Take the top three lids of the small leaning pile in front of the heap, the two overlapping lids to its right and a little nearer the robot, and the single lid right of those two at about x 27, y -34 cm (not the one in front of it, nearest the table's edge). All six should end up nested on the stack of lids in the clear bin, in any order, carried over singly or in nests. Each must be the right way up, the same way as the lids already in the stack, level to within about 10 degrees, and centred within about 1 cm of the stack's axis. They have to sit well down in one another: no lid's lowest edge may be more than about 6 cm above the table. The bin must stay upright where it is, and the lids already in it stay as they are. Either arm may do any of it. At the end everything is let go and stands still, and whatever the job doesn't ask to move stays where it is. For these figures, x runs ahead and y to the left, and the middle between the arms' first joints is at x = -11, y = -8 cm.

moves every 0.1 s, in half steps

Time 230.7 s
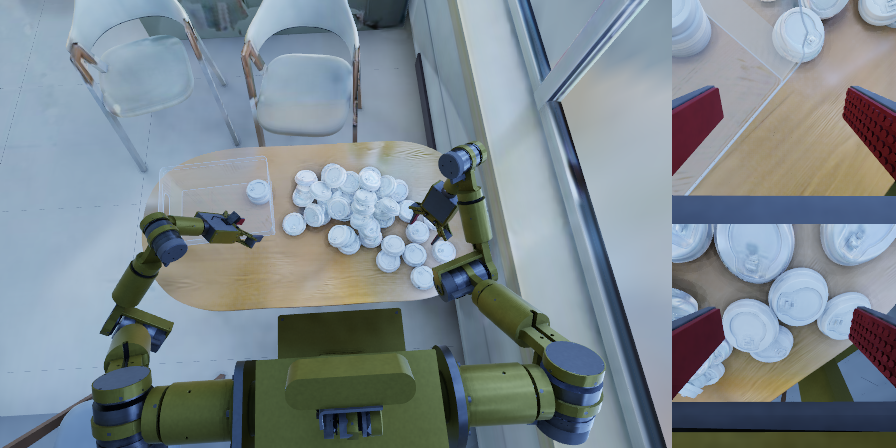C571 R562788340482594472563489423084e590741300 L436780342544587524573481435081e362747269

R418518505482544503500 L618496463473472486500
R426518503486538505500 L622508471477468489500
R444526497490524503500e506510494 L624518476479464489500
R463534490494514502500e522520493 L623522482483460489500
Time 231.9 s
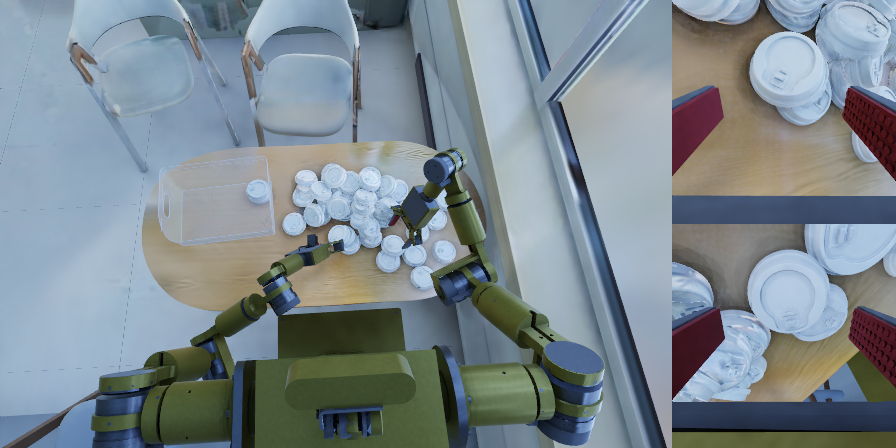C571 R546796340472591469541482410084e591743299 L493795336539579546589455500081e410768256

Re524496507 L504508506e511504489
Re524496507 Le511504489
R504500500
hold
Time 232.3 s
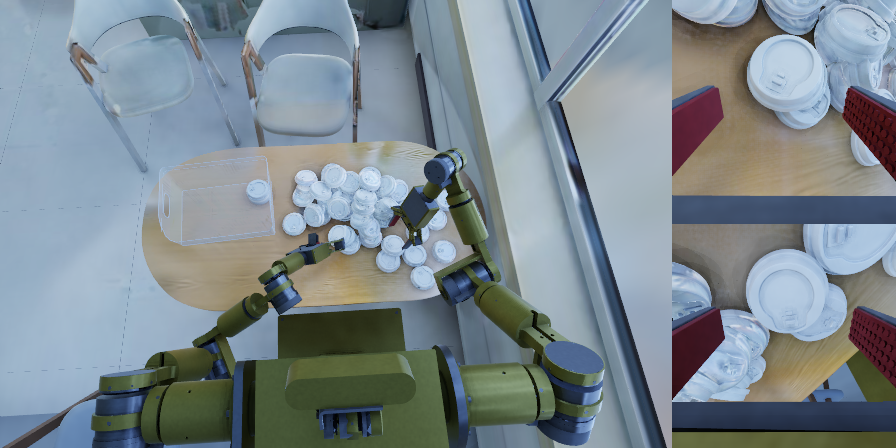C571 R546796340472591469541482411084e593743300 L494795337540579547589455501081e411768255

hold
hold
hold
hold
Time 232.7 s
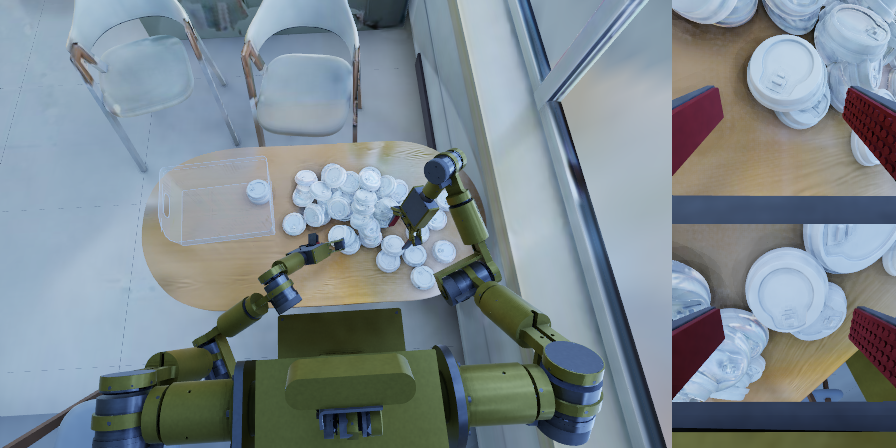C571 R546796339471591469541482411084e593743300 L494795337540579547589455501081e411768255

hold
hold
R496512496 L504504508
R495522492 L507510514
R491536487 L512520529
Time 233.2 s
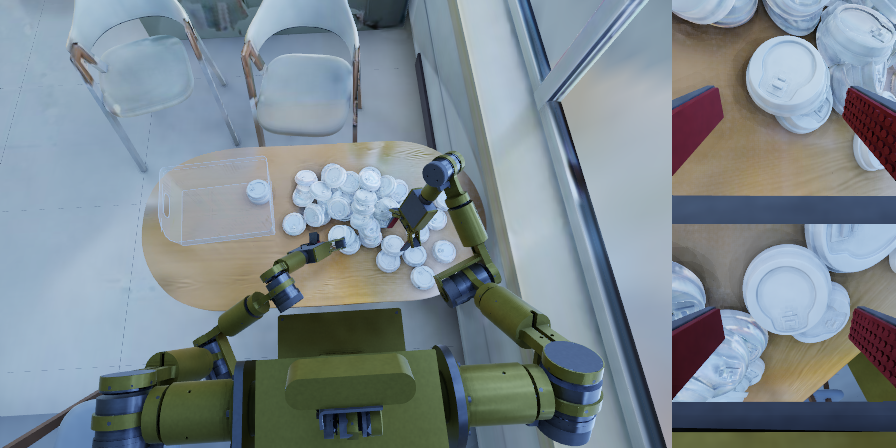C571 R545798339471590469541482411084e593744299 L494796338539579546589455501081e412768255

R487546483e519518487 L516528539498502502500
R491536485e524512493 L514526537
R500524492 L514522533
R500510496 L509518521
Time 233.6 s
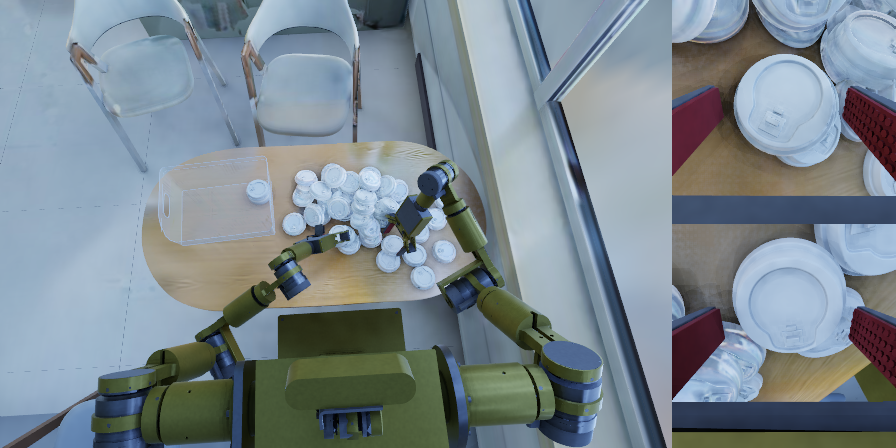C571 R543806336471591469541482411084e596747297 L498803347539580545590456501081e414766260

L505512512
R500500500500500500475 L504504506498500500478
R500502500500500500475e512496507 L500500500498500500478
R500502500500500500481e512496507 L500498500500500500485
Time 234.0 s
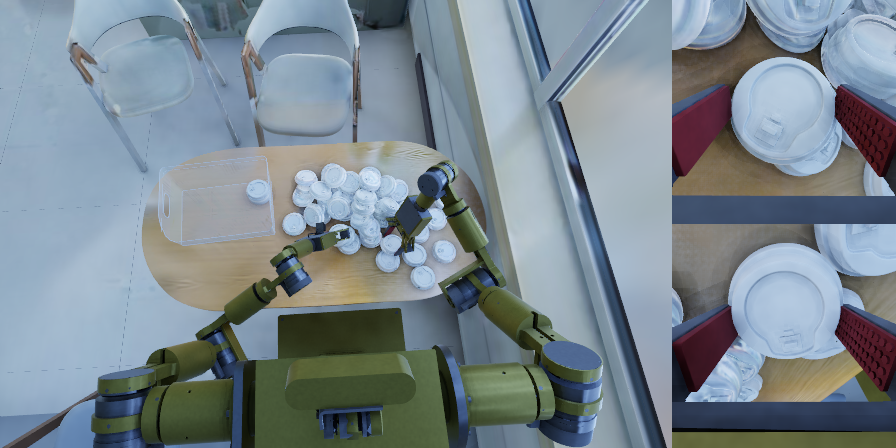C571 R543806336471591469541482411070e597747297 L498803348539580545590456501071e414765261

R502500500500500498490 L500500500500500500489
R500500500500500500490 L500500500500500500490
R498500500500500500490 L500500500500500500490
hold
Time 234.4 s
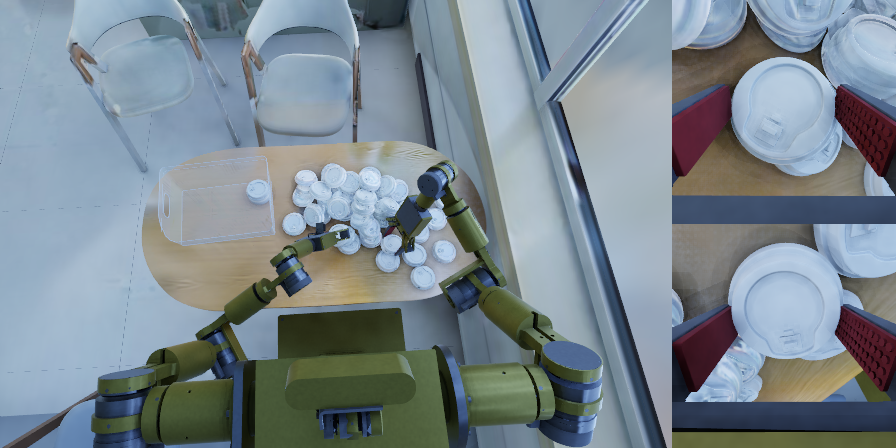C571 R543806336472591469541482411070e598747297 L498803348539580545590456501071e414765261

hold
hold
hold
R502488500 L496488500
R502476502 L492478498
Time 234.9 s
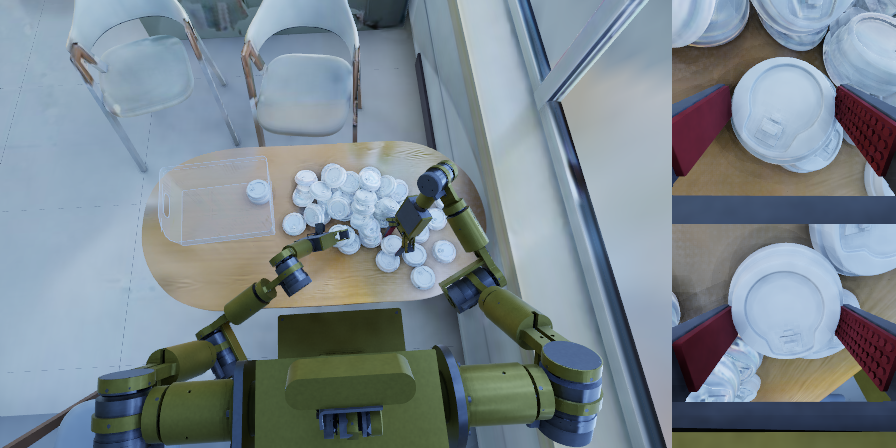C571 R543805336472591469541482411070e598746298 L498802347539581545590456501071e414765261

R498454504 L480454493
R494434504 L471430490502502500490
R469444490508500498490e496490508 L441430484504516506490
R447462475514500497490e488506495 L413440477505528512490e424484537
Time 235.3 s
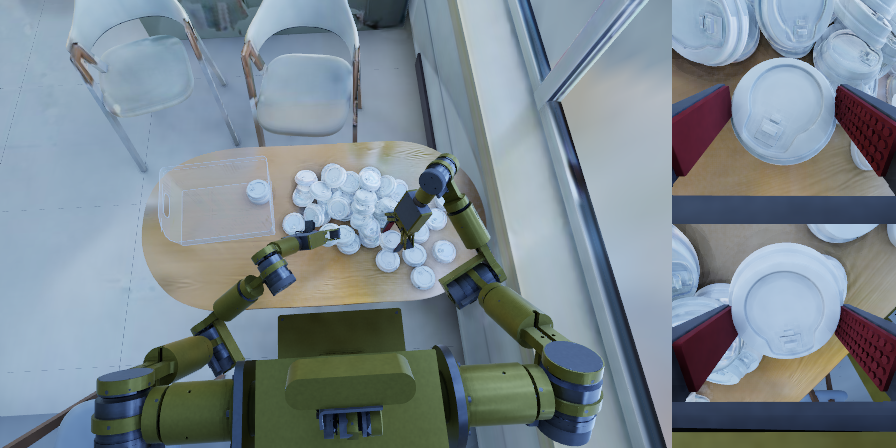C571 R539793335473592472540485410070e595744299 L488789344540581542591459492071e408763266

R425484455518498493490 L393450475497540512490e403470548
R404498440521498491490 L383464473489552511490
R389504443518496495490 L377466480495548512490
R385510453516498497490e456498493 L377468484501546510490
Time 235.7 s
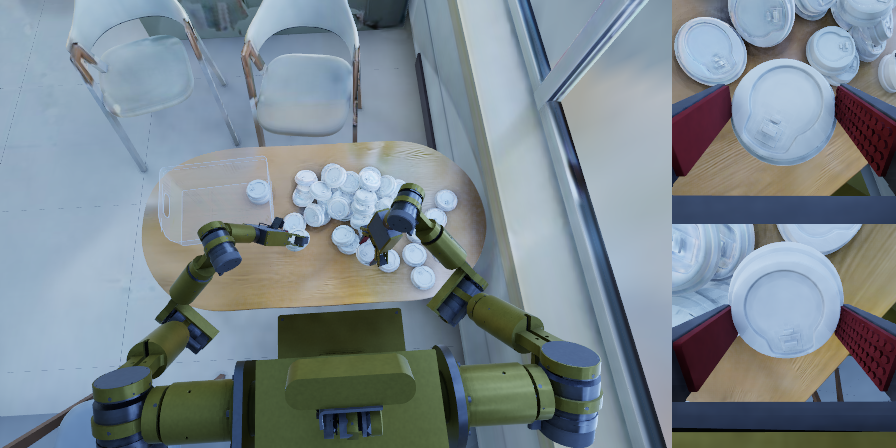C571 R521793326478596484540494408070e586748294 L467782338545586524586465464071e389756274

R384518469510498497490e461478510 L374478496509544511490
R389528485506496496490 L371482510517538509490
R400526498 L374496522525532512490
R410524500 L377504541531526512490
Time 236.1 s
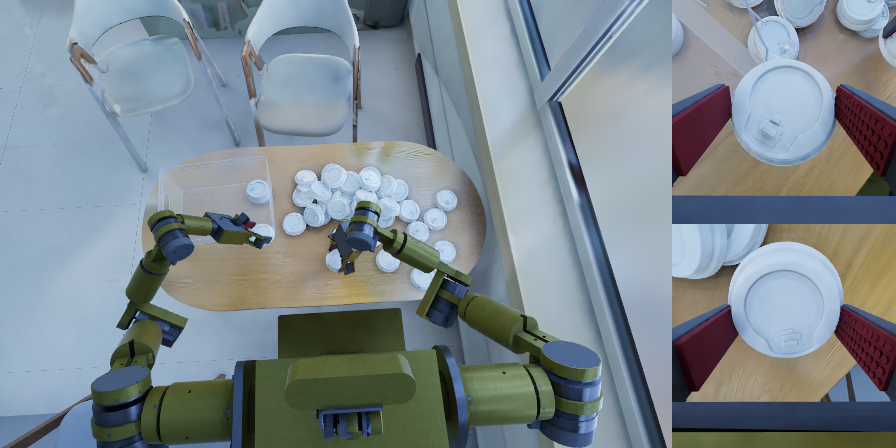C571 R495799322480597489540498408069e574742295 L438778341545586523570482431071e367749271

R428518502e470452526 L406514556531514510490e457506453
R446514503e486446535 L431520574533502510490e485520455
R466510506 L467530578520498505490
R482506505 L489538581506496500490
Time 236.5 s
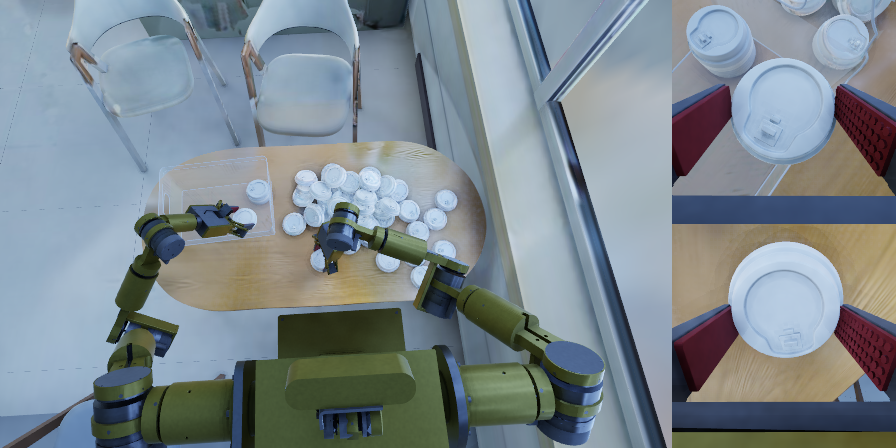C571 R484802322480597490540499408069e570733300 L425783357541583538569499427071e362750264

R492502502 L496534568
L501530552
L502520534
L501512518
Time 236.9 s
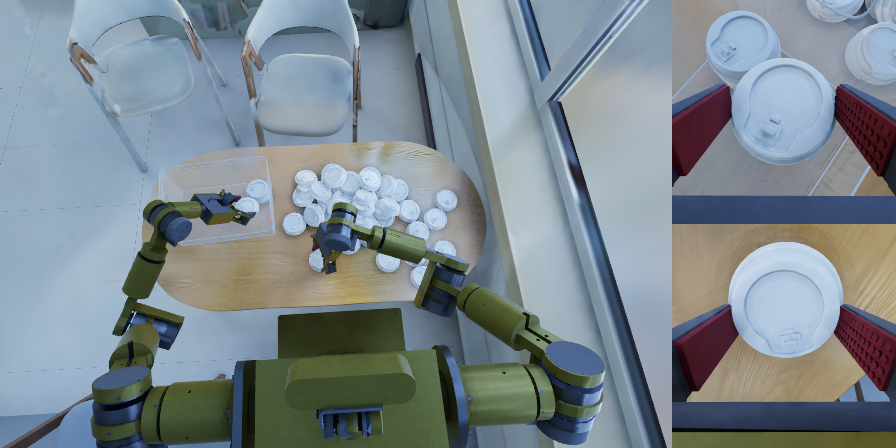C571 R483802323480597490540499408069e569732301 L424789367541583539570499428071e365749268

L500506508
hold
hold
hold
R500508500 L503500510
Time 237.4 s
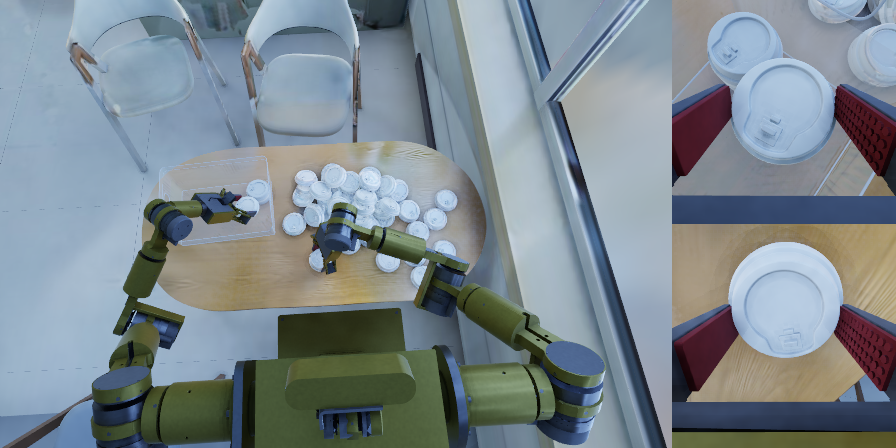C571 R483802323480597490540499408069e569732301 L425789368541583539570499428071e365749269

R500516500 L507502520
R502520498 L513502543
R502524498 L518502561
R500522500 L522500567
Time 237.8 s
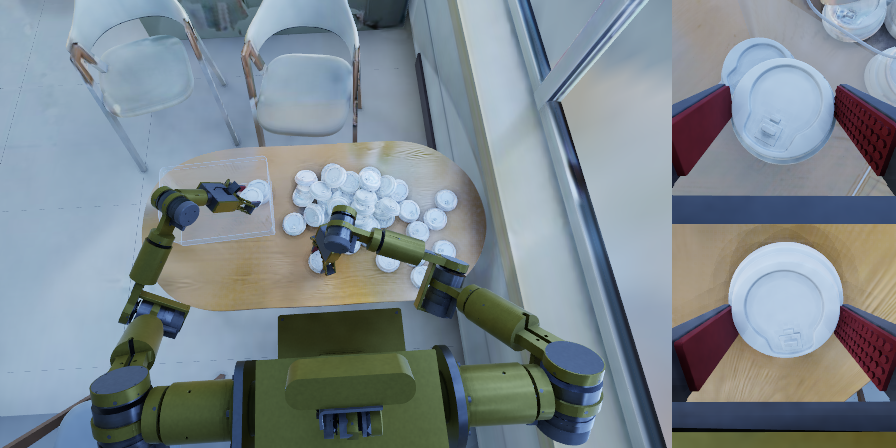C571 R483806322479597490540499408069e570733300 L428790378541583539570499428070e370746276

R500518500 L522502567
R500508500 L515516547
L510528527
L505526510
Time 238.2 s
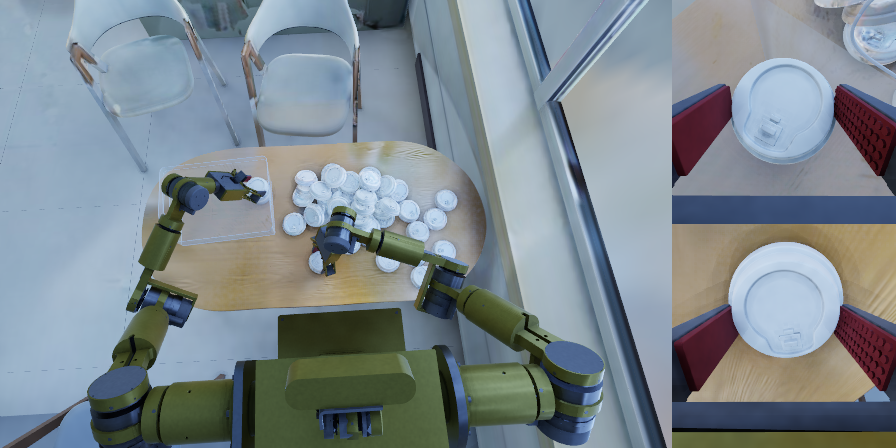C571 R483808322480597490540499408069e570734300 L430793387541583539570500428070e374743282

L502518502
R500502500500500500514 L500510500500500500514
R500500500500500500514 L500504498500500500514
R500500500500500500512 L500502500500500500511
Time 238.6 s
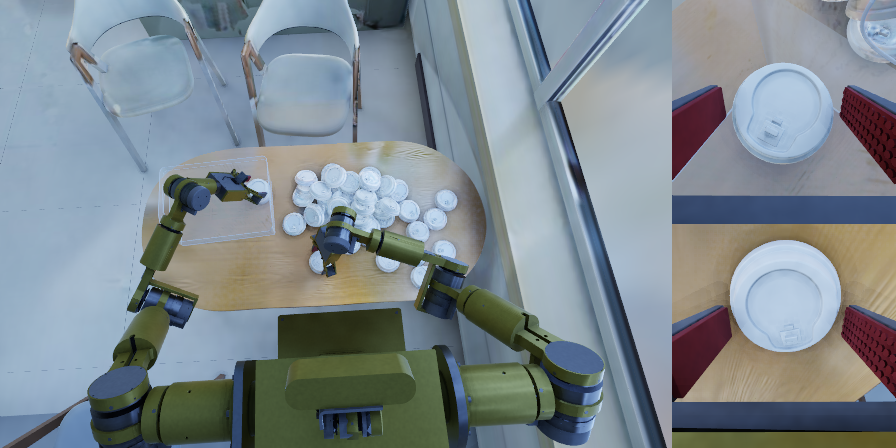C571 R483808322480597490540499408079e570734300 L431796388541583539570500428080e375743282

R500500500500500500505
hold
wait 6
R502490500 L496490494
R504478500 L493482488
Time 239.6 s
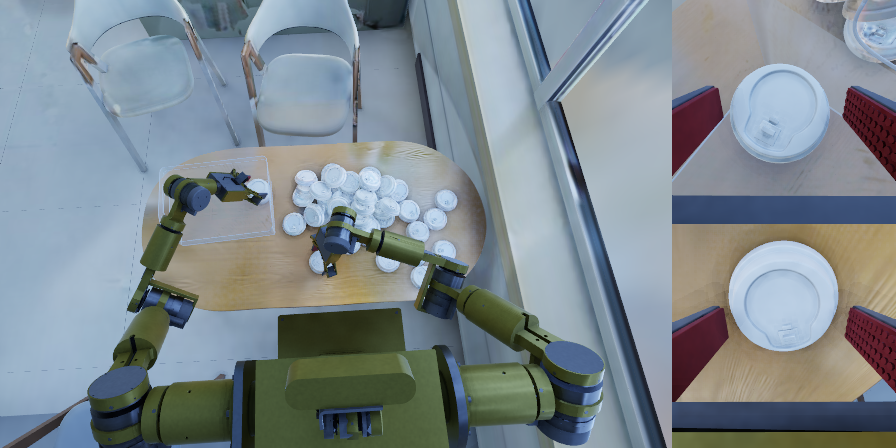C571 R483807322480597490540499409080e570734300 L431795387541583539569500428081e375743282

R518456499500498500500 L486468467
R530440500500496500500 L479458449
R562452504500486500500 L479462421
R592468502500476500500 L482470395502500498500
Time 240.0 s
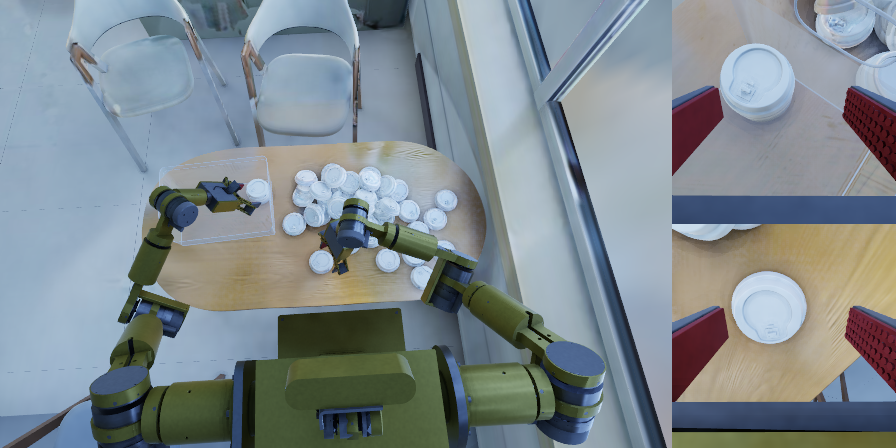C571 R494796322481597488548498412081e577733303 L428786372541582539569500427081e368746274

R612478503500472500500e576528509 L489476389
R620480503500470500500e578528503 L493478391
R622484507500470500500 L510482404492508500500
R621490513500470500500 L521488417484514499500
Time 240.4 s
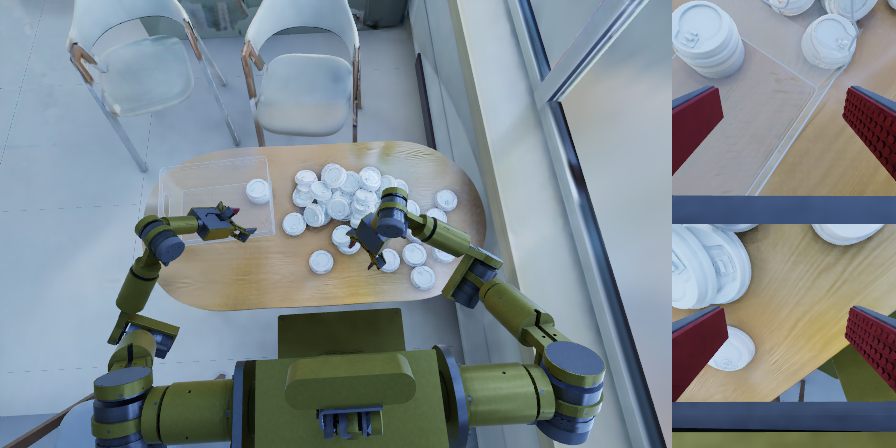C571 R516792322484597484566499425081e592737305 L427783352543583535567497426081e362751263

R623496522500468500500 L553502425490526497500e512506503
R621500525500466500500 L583518429496536496500e526516504
R621502527500468498500e568502496 L598528436498538496500
R618504529500470498500e563500492 L602532442504538498500
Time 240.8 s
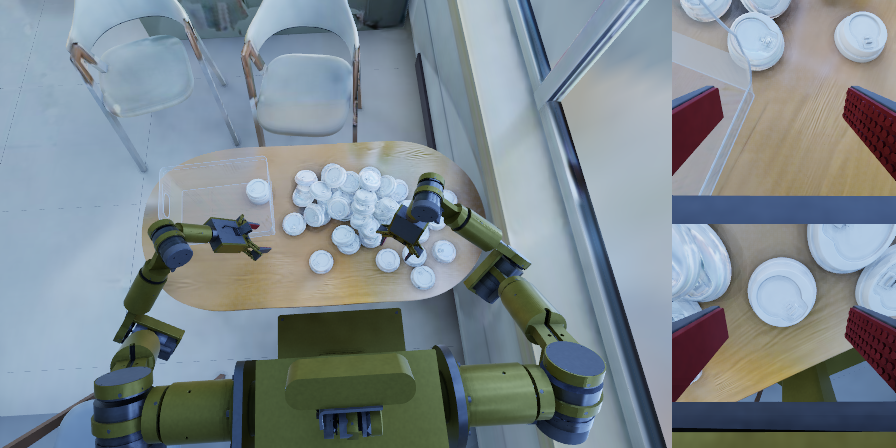C571 R545792328489597480585499448081e611736306 L445785336552583520544494411081e366753264

R599504524500474500500 L602534444508536498500
R589504520500476500500 L602536446510534499500
R562520510500484500500 L591534454508528498500
R536536502500492500500 L581530459504524500500
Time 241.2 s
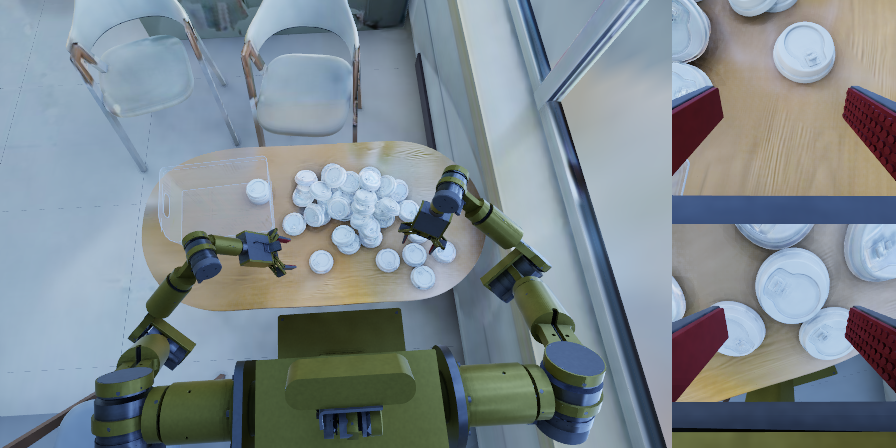C571 R561794331492597478593499462081e622735305 L466792325556582512522500402081e373758263

R516530497 L562530476502516500500
R504520496 L547530493500508500500
R500510498 L530524498
L518514499
